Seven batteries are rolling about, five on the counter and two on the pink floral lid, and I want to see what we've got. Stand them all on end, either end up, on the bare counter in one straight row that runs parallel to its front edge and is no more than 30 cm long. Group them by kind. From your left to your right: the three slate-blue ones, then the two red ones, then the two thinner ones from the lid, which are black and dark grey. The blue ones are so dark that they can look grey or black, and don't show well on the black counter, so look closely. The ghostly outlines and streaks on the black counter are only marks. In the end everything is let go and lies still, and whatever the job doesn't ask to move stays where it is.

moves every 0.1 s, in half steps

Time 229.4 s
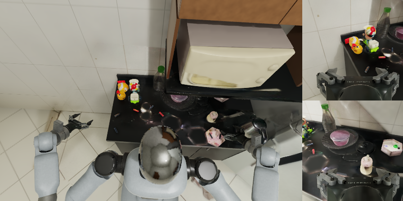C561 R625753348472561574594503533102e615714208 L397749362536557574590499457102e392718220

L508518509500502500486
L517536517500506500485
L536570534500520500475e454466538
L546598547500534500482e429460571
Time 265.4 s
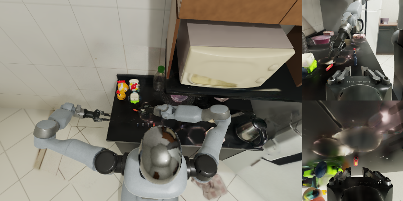C561 R475806401425558531461499408028e604717349 L430782372595530495495500400029e369698311

R479542510
R488532510
R490520504e471484519
R492514499e469470521
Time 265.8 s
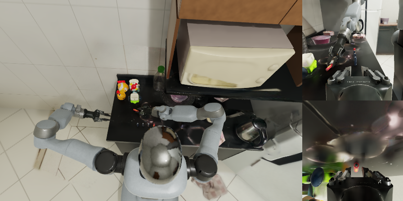C561 R471811403425557532461499408028e598716353 L430782372595530495495500400029e369698311

R498506502502498500472
R500504502502498500472
R500504500500500500483e486480511
R500504498500500500488e486480511
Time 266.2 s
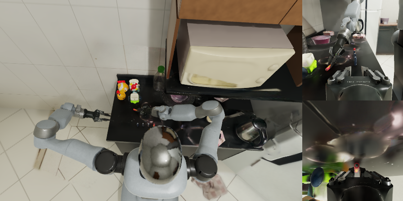C561 R471811403424557532461499408013e595713354 L430782372595530495495500400029e369698311

R512484486502498498488
R522464474500500498488
R513468480e510456500
R500486488e493472507
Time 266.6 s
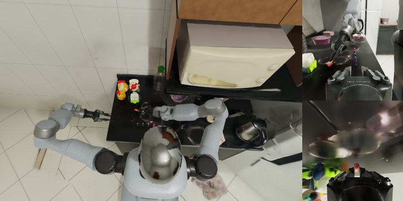C561 R474807400425557532461500408013e598707354 L430782372595530495495500400029e369698311

R499500494
hold
hold
hold
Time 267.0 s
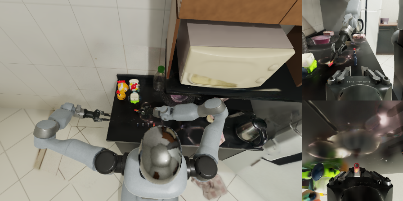C561 R474807400425558532461500408013e597706355 L430782372595530495495500400029e369698311

hold
hold
hold
R515486491492508501490
R530472483485516505490
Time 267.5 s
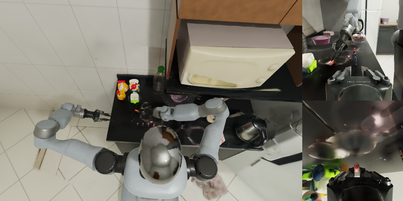C561 R476805399426558533457496410013e599705354 L430782372595530495495500400029e369698311

R539468479467532510490
R543474479451548512490e535470482
R541474477449552513490e530468483
R541476477451550510490
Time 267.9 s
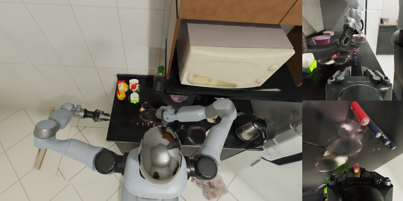C561 R485801395433565537431464437013e607701350 L430782372595530495495500400029e369698311

R540478475449550513490
R538478475450550515490
R538482475447552513490e529484479
R539484477447552513490e523478482
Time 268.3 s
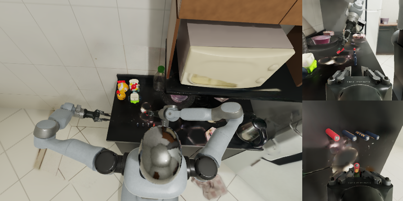C561 R494798389441574533420441488013e615700344 L430782372595530495495500400029e369698311

R541480481451550512490
R543486481451552512490
R541488477451554512490
R540492473449554513490e526490475
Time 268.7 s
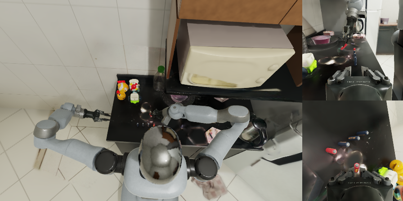C561 R502795385446580528429440535013e621700339 L430782372595530495495500400029e369698311

R540494473449552513490e526486475
R543494481451552512490
R541500477449554513490
R540508473449554513490
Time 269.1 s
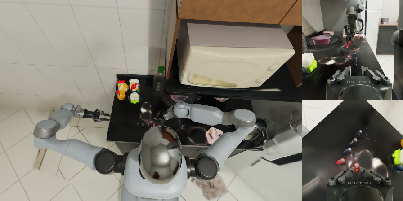C561 R510795377447583515462461584013e627700333 L430782372595530495495500400029e369698311

R536516472449554513490e522500474
R534522472447554511490e517494479
R534536474455546508490
R528546473461542509490
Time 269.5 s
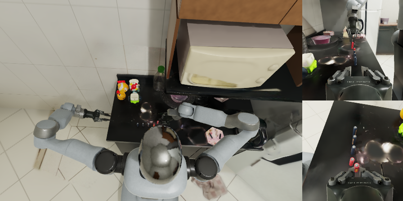C561 R516800370443582504498493600013e631702328 L430782372595530495495500400029e369698311

R518546477476524504490
R512536490494508501490e495484509
R506524497e489468518
R508518499
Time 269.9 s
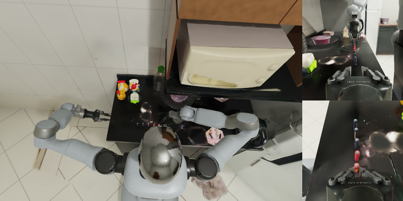C561 R517806367442582503505500600013e631701328 L430782372595530495495500400029e369698311

R505508503502500500516
R503502504502500500516e490474512
R503500504500500500513e490474512
R503500504
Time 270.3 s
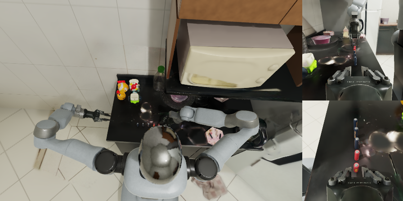C561 R518806367442582503505500600027e629698330 L430782372595530495495500400029e369698311

hold
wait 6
R510482500
R518464499
R559458490501494494500
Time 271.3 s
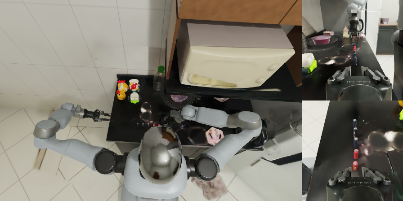C561 R522802367443582502504500600027e632695327 L430782372595530495495500400029e369698311

R594460478500486488500
R616468479502474477500
R620472476505462469500
R620474476509458466500
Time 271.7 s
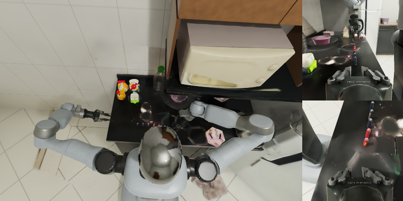C561 R546797361460591493481500598027e636685317 L430782372595530495495500400029e369698311

R618476476509458466500
R617478472510458466500
R617480474515458467500
R616482468517458471500
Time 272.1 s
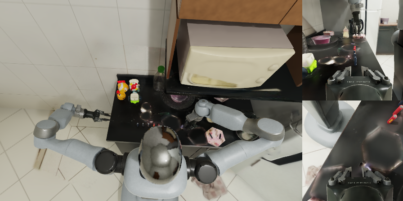C561 R572793357488599494450499587027e639678307 L430782372595530495495500400029e369698311

R616482466518458473500
R614484465520458474500
R612484467522458476500e544574353
R608488466523458480500
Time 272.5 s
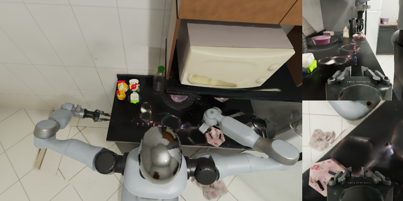C561 R599790351509599509424501565027e645688280 L430782372595530495495500400029e369698311

R604490468528460483500
R599492471530462487500
R607492476535460488500e407608274
R617496470529470489500e438428322
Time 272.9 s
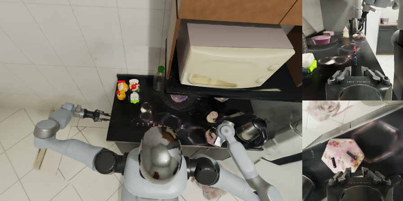C561 R618788349513593534409497542027e638721241 L430782372595530495495500400029e369698311

R628502450516474487500e459330367
R606508454507482491500e475358423
R581514462499490492500e485408462
R543512477
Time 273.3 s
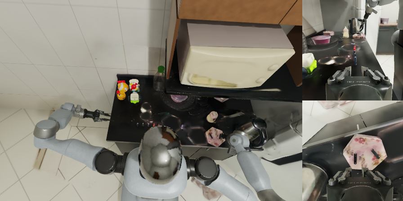C561 R635789343513591540405500532027e633701226 L430782372595530495495500400029e369698311

R507504495
hold
hold
R501524506
R500548512
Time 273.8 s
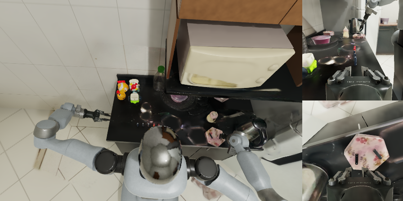C561 R636792344514590541406500533027e634701227 L430782372595530495495500400029e369698311

R497562509
R499560508
R501548504
R502536502
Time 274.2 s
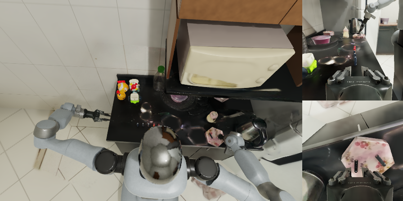C561 R636803346514590540406500533027e638700234 L430782372595530495495500400029e369698311

R502522502
R500514500
R500508500500500500473
R500506500500500500473e497510496
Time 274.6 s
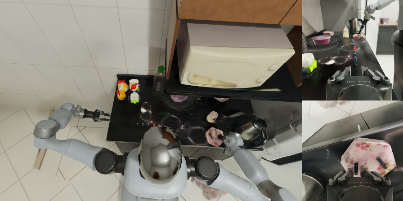C561 R636805346514590540405500533013e639700235 L430782372595530495495500400029e369698311

R502504498500500500484e497512496
R500502498500500500492
R502482498498500500492
R502462498498500500492
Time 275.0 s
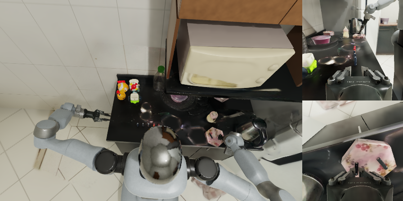C561 R636804345514591539405500533009e638701234 L430782372595530495495500400029e369698311

R501468506
R497486507
R498496502
R498496502
R498496502
R498498502
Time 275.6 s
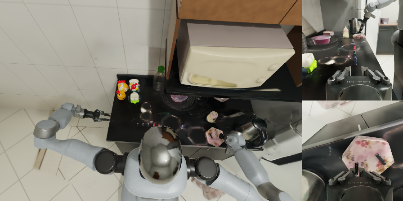C561 R636801346514591539406500533009e638702233 L430782372595530495495500400029e369698311

hold
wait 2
R476490504499504504492
R453480508499506506492
R411476523492520528492
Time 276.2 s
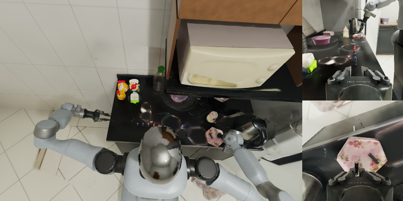C561 R632799346513592538407498536009e638702234 L430782372595530495495500400029e369698311

R381482528486538547492
R380484536483544554492
R388492531481544556492
R398498531481546554492
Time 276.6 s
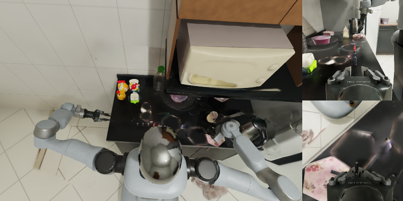C561 R602796351480595525434468568009e645702251 L430782372595530495495500400029e369698311

R395502528481548554492
R393504526481548554492
R392506522479548556492
R392512520479546556492
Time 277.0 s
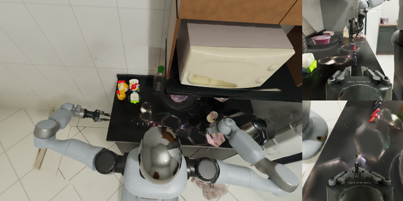C561 R577795358449582526480460590009e647701262 L430782372595530495495500400029e369698311

R392516518477546555492
R389520517477546557492
R389522515477546557492
R390528510475546555492
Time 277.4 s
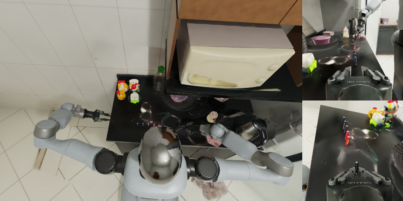C561 R553796364429559538529476593009e648700276 L430782372595530495495500400029e369698311

R388530511477546557492
R392536506481534544492
R397544501483522531492e468526649
R425534502490510516492e467514627
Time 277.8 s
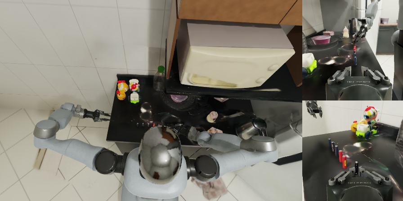C561 R532801368424542550555499584009e645705299 L430782372595530495495500400029e369698311

R457536495
R482522503
R492518499
R498510500500500500520e483486543
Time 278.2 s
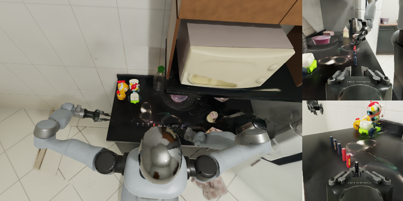C561 R528805368424542550555500584011e642706309 L430782372595530495495500400029e369698311

R500504500500500500520e482476548
R500502500500498498516
R502502500500500500505
hold
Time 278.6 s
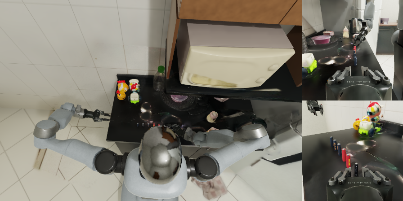C561 R528805368424542550555500584028e639703314 L430782372595530495495500400029e369698311

R500504500
hold
hold
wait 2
R515488491
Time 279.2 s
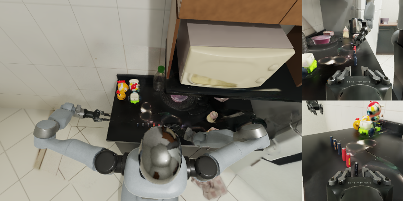C561 R529805367424542550555500584028e640702311 L430782372595530495495500400029e369698311

R530474483
R568466468497506496500
R597460459495512495500e546462340
R615464458491524493500e535494263
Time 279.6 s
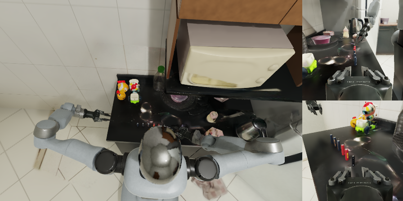C561 R545800360429547552559501581028e646698288 L430782372595530495495500400029e369698311

R612466465491528493500
R564472483496520501500
R574468492498524500500
R605474470492524491500
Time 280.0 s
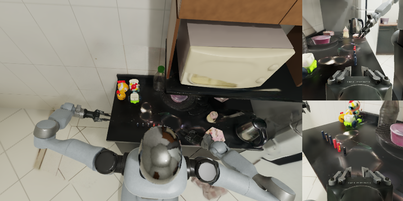C561 R559797354437552557568503573028e643707246 L430782372595530495495500400029e369698311

R628476462490532491500
R628478462490530489500
R627482460490528489500
R626484463490528489500
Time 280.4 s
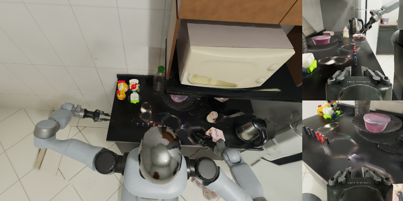C561 R589792345456562565584502554028e626705217 L430782372595530495495500400029e369698311

R630490462488530490500
R629494460488530490500
R622500463490524491500e455508461
R614504469491520493500e467520473
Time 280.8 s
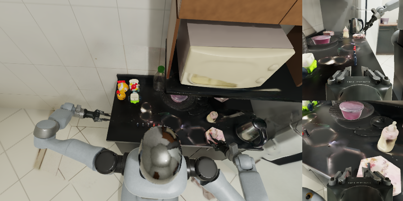C561 R613792338472570566592501538028e617703208 L430782372595530495495500400029e369698311

R585510488497514494500
R550516496
R518512499
R506504501
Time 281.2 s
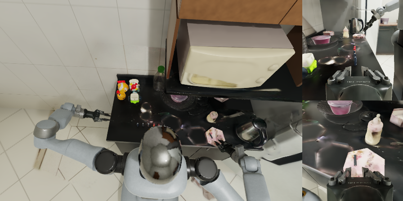C561 R623794336476571567594499534028e617705208 L430782372595530495495500400029e369698311

hold
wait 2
R491518518
R485534533
R480538540498498500500
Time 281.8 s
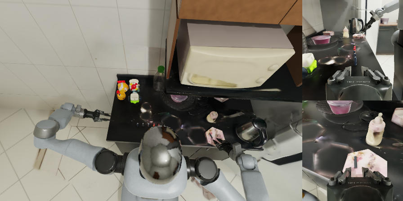C561 R621798341476571567594499534028e620707211 L430782372595530495495500400029e369698311

R482538539
R487530533
R491524522
R496514513
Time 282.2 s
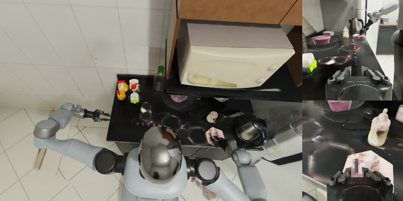C561 R619804346476571566594499535028e625710217 L430782372595530495495500400029e369698311

R495508509
R499504504500500502472
R498504502500498502472
R500502500500500500483
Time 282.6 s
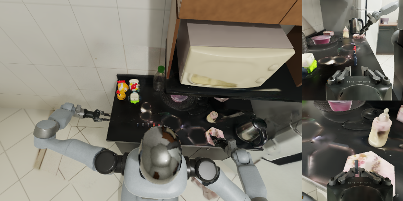C561 R618805348475571566594500535009e626711218 L430782372595530495495500400029e369698311

R500502500500500500492
R500482498500500500492
R500462498500500500492
R498468502
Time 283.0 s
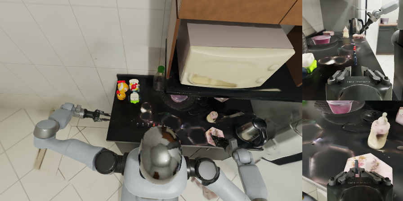C561 R619801348475571566594500535009e626710217 L430782372595530495495500400029e369698311

R498488502
hold
hold
R478488504505494495492
R459478509511486490492
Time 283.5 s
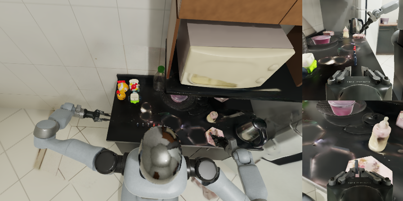C561 R616799348475570567592496538009e625710216 L430782372595530495495500400029e369698311

R441478514525468478492
R440484516537454465492
R439496508538450463492
R443498510540450463492
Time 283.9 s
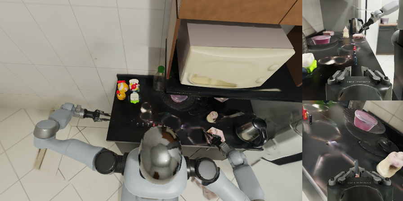C561 R604795352468558575569461560009e625709217 L430782372595530495495500400029e369698311

R445500509540450463492
R449500513538450463492
R449500513538450463492
R450498515540450463492
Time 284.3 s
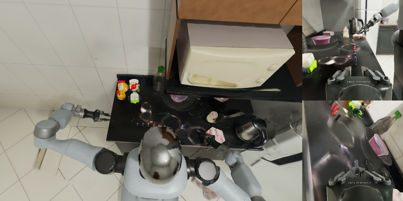C561 R593795353453546575528427562009e628712221 L430782372595530495495500400029e369698311

R450500515541450465492
R450500516540450463492e532516547
R450500516540450463492e540504558
R445500513540448463492
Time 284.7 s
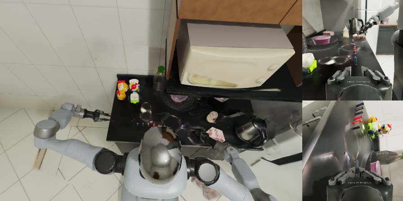C561 R582796356438540568483409538009e634715230 L430782372595530495495500400029e369698311

R450502515540448463492
R450502515540448463492e546480583
R450502516540450463492e550464595
R447506511538448461492
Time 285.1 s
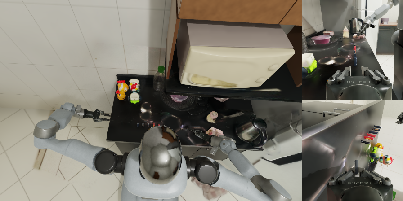C561 R572797359426541554450414497009e642711247 L430782372595530495495500400029e369698311

R449504511540448461492
R449504513542448461492
R447506511540446461492
R446506505538444459492e503368698
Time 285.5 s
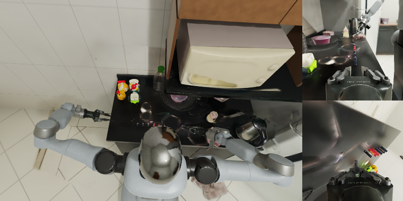C561 R562797363423549540437440451009e648696275 L430782372595530495495500400029e369698311

R439514496536444460492e483414653
R443516497538446461492
R444512503538446461492
R442510508540446461492
